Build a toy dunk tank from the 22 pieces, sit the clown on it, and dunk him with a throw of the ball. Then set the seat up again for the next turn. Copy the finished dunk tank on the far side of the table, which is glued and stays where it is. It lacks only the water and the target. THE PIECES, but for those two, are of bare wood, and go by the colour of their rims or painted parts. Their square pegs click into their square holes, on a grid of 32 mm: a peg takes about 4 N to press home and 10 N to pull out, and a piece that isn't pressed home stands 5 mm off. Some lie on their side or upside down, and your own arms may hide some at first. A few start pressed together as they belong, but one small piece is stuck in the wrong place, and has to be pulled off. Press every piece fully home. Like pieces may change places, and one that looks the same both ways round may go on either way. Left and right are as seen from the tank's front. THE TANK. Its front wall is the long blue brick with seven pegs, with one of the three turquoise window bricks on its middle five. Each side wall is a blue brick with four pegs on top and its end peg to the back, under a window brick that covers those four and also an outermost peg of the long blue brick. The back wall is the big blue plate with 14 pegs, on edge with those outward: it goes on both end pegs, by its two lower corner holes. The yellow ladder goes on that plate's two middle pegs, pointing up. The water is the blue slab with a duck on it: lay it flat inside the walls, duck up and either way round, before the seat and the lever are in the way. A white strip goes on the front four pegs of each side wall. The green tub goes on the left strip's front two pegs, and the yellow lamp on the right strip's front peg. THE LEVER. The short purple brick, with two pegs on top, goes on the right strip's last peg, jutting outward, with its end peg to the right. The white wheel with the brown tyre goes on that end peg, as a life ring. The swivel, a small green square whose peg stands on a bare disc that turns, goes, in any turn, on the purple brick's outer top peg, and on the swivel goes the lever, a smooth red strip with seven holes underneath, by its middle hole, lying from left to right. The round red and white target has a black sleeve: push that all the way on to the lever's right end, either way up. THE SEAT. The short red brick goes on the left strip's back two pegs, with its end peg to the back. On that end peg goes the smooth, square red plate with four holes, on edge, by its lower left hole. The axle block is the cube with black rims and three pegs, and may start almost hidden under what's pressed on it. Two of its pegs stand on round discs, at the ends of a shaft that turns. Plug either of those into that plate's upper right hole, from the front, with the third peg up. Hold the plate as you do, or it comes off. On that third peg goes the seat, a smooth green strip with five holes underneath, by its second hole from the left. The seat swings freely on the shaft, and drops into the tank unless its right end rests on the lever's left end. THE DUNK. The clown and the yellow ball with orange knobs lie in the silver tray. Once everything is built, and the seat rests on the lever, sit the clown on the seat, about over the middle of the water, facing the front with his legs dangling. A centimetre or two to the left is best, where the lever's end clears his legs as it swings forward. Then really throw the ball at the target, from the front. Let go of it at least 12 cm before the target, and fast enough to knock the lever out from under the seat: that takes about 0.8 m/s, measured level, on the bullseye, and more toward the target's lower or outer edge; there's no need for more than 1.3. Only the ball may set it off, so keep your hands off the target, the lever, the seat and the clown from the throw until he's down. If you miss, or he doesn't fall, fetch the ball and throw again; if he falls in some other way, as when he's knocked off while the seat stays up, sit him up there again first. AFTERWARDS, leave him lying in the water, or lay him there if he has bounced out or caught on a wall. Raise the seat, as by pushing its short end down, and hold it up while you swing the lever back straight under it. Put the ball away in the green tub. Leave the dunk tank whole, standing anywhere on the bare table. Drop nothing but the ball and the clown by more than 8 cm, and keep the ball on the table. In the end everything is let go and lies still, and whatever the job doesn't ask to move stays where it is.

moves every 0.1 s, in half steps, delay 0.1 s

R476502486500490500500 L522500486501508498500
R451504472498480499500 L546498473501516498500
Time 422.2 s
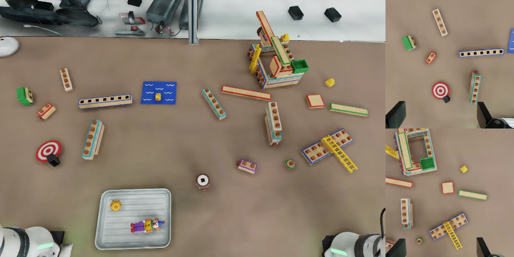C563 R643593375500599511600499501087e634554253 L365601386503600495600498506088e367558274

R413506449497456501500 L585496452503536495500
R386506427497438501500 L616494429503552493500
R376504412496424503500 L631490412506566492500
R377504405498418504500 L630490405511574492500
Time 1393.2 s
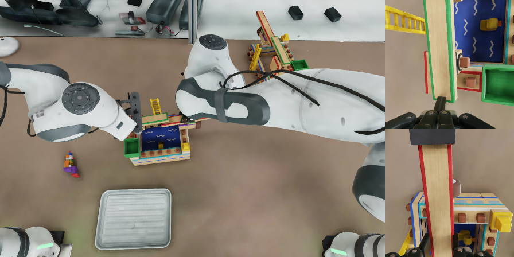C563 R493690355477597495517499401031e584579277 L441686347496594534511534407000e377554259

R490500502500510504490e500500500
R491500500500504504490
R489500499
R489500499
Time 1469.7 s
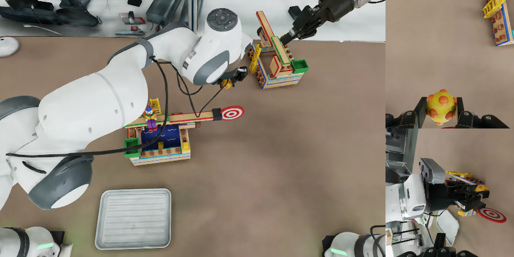C563 R566622379423558473551581531000e625563281 L535673380518596523598481502040e432601286

L522428362504492506490
L525458346502492505490
L526480339502492505490e487430416
L524488343505492504490
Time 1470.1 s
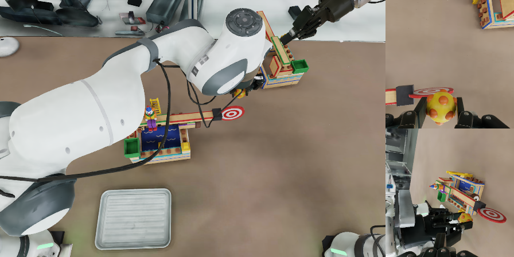C563 R566622379423558473551581531000e625563281 L543662359517596523598481505040e432591276

L527488347505492503490
L532486347504494500490
L534484347505494498490
L534484350505494498490
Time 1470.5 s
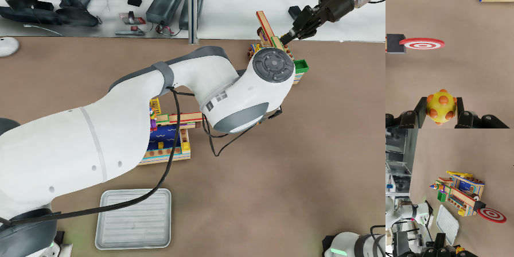C563 R566622379423558473551581531000e625563281 L550663333516596523598482508040e433587265

L536488351505494498490
L537492354505494498490
L529522379504496500490
L524550405506496501490
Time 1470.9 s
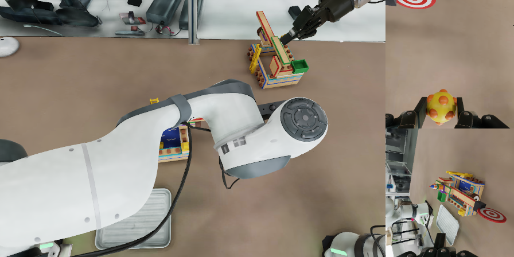C563 R566622379423558473551581531000e625563281 L558663307517596522598481511040e434585255

L513568446506496501490
L512578475507496499490e515520492
L509566495507496499490
L507548503507498499490
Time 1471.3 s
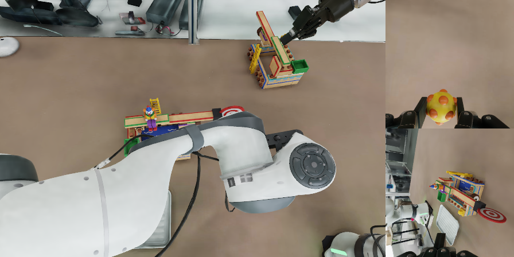C563 R566622379423558473551581531000e625563281 L560672295516596522598481512040e436587251

L506520510508498497490
L506502514508500497490
L506492516506500496490
L504490515505500498490
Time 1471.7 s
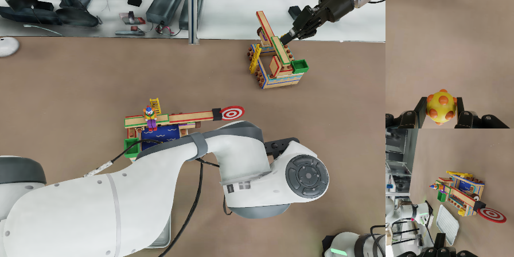C563 R566622379423558473551581531000e625563281 L561679293515596523597481513040e437589251

L502490514505500498490
L502490514505500498490
L503490512505500498490
L503490512505500498490
L503490512505500498490
L503490512505500498490
L503490512505500498490
L501492512
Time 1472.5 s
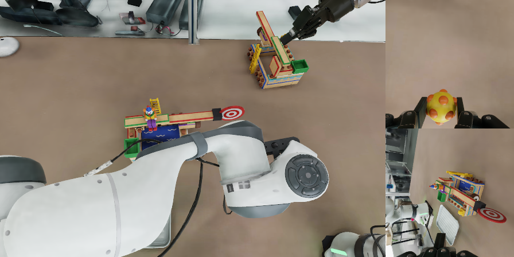C563 R566622379423558473551581531000e625563281 L561679294516596523597481513040e437589251

L501492507
L500494504
L499494502
L499494502
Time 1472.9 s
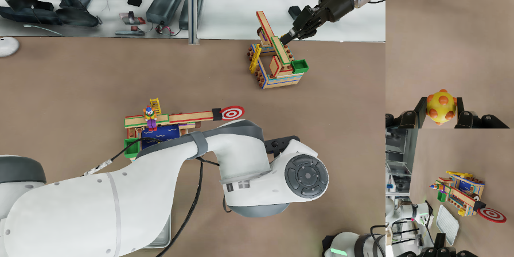C563 R566622379423558473551581531000e625563281 L561679295516596525597480512040e437589251

L499494502
L499494502
L499494502
L499496502
L500496500
L498496499
L498496499
L498496499
L511508352519500502490
L522520206539500506490
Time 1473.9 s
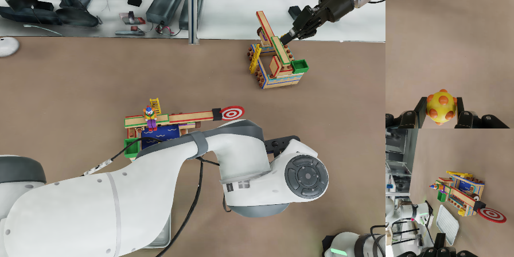C563 R566622379423558473551581531000e625563281 L562678295516595526597480513040e437589249

L478396292543500507490
L430268446543502507490
L420302717513500502490
L422386906479494499490
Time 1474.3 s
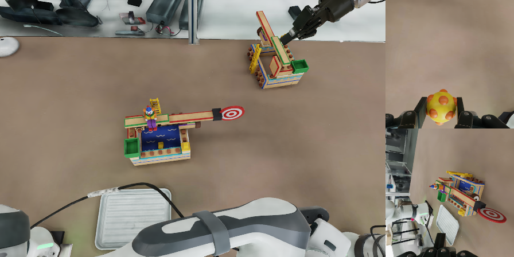C563 R566622379423558473551581531000e625563281 L561665265515588545598480506040e434586237

L411534990467498500540e493498712
L411644990471500500540e528568724
L452598765480502499540
L504510546487504498540
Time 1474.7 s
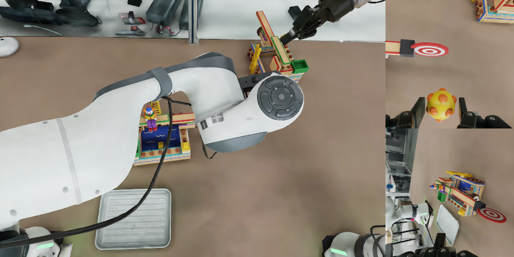C563 R566622379423558473551581531000e625563281 L547656332514591538597480512046e428579259

L550460420494508499530
L559448391496510500518
L529472430496504503506
L504496478
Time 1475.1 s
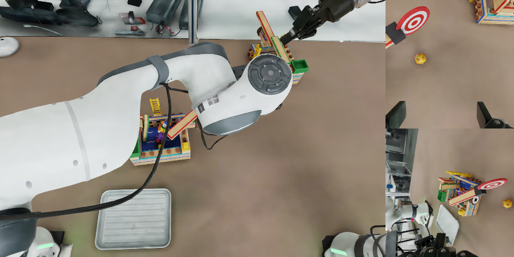C563 R566622379423558473551581531000e625563281 L548657338517592534597479510087e429582265

L494510504
L494510508
L496512503
L497512501
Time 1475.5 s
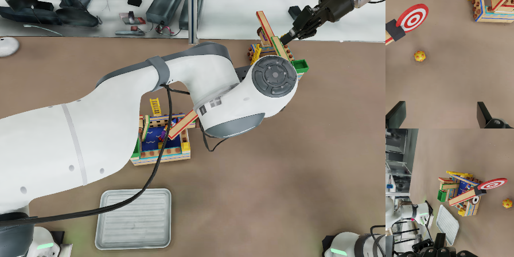C563 R566622379423558473551581531000e625563281 L548656337516592534597479510088e429581264

L498512499
L498512499
L498512499
L501510498
L505508498
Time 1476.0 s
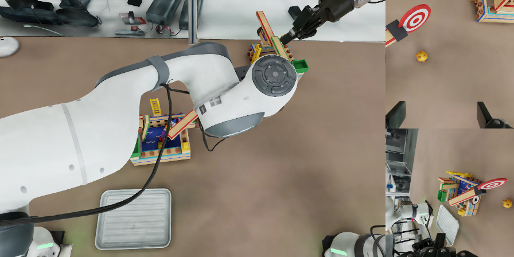C563 R566622379423558473551581531000e625563281 L547656338515593534597480511088e429581264

L508506497
L510504498
L510502498
L510502498
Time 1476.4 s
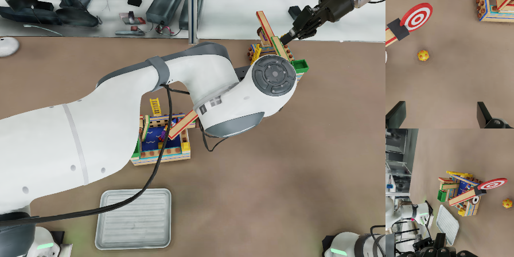C563 R566622379423558473551581531000e625563281 L546657338515593534597481512088e429582264

L510502498
L508502497
L507502499
L504500500
hold
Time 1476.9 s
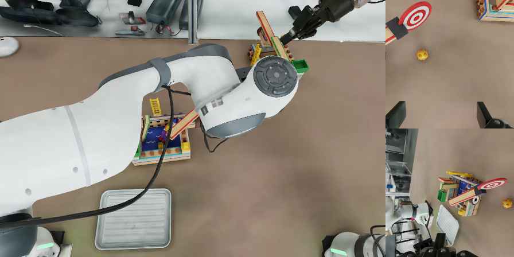C563 R566622379423558473551581531000e625563281 L547657337515593533597480512088e430582264

hold
hold
hold
hold
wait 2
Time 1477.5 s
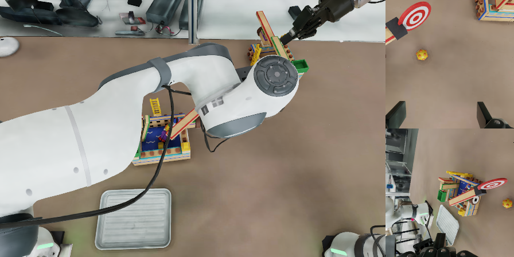C563 R566622379423558473551581531000e625563281 L547657337515593533597480512088e430582264

L495526511503500504488
L488552521504496506488
L478594536512490512488
L472626549518486518500
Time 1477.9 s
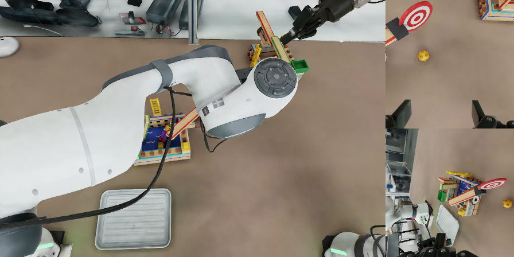C563 R566622379423558473551581531000e625563281 L546661339512593534598483512076e431584264

L469646560526480524500
L468654567534476527500
L473648569534478525500
L476638568533478523500
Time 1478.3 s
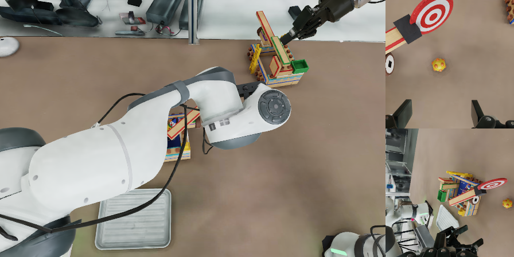C563 R566622379423558473551581531000e625563281 L540680345499592540598493518076e437592264

L480614568528484516500
L483594567522488509500
L487564560516492503500
L489542555511494501500
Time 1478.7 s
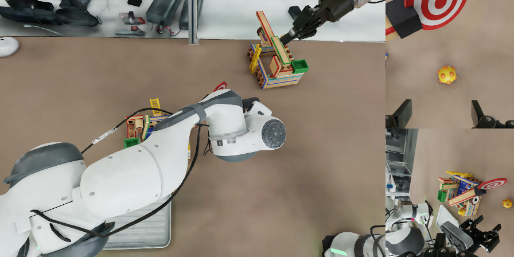C563 R566622379423558473551581531000e625563281 L536704352485585550597502525076e445610265

L496516545510496498500
L499502535508496497500
L499496526508498497500
L497494521506498496500
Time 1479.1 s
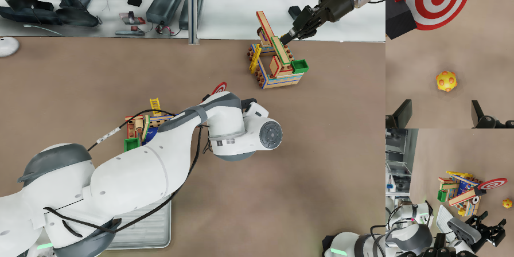C563 R566622379423558473551581531000e625563281 L536708356484584551597502526076e446615267

L495496520506496496500
L495496520505496498500
L495496520505496498500
L493498519505496498500
L490500520505496498500
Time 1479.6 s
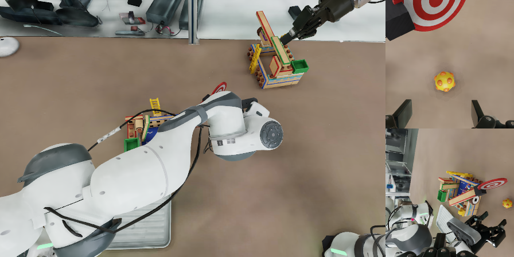C563 R566622379423558473551581531000e625563281 L537707356485584552597502526076e446615267

L490500520505496498500
L490500520505496498500
L490500520505496498500
L490500520505496498500
L492502516
L497504507
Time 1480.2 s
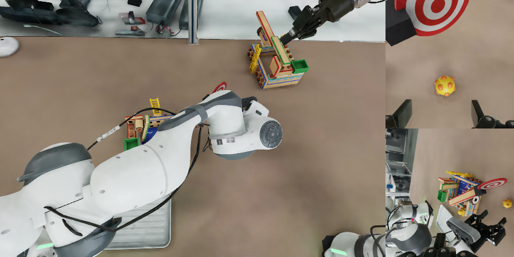C563 R566622379423558473551581531000e625563281 L536707358484583553596501527076e446615268

L500504500
L502504496
L500502496
hold
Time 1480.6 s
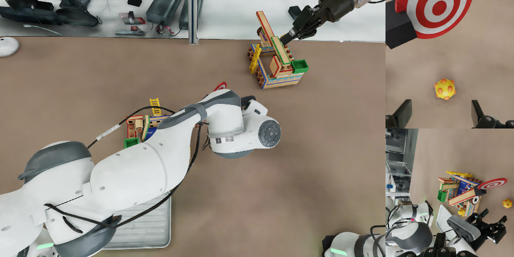C563 R566622379423558473551581531000e625563281 L536707359484583554596500528076e446615269

hold
hold
hold
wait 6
L499496497
